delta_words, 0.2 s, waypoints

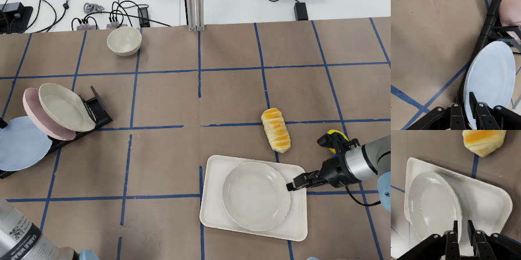R 250 739 158, -59 80 -9, 79 60 13, 20. L -677 722 372, 37 82 -45, 70 -56 -45, 17. Camera 785, -4 91 42, 100 4 0

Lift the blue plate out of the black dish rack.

R right 33 up 58 away 6 open 12 L right 4 down 8 near 5 tipaway 0 close 17
